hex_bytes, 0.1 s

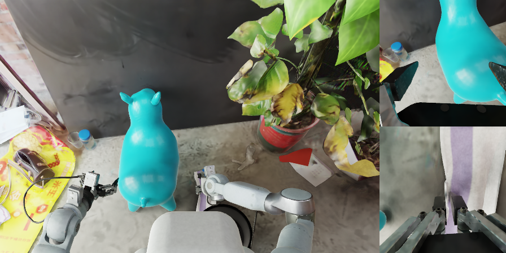R 35 1540 505, -22 95 23, 97 19 17, 9. L -329 1178 453, 22 59 77, 96 0 -27, 101. Camera 1566, -1 87 49, 100 1 0

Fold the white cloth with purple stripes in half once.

800800800800800800FFF800800800800800800000
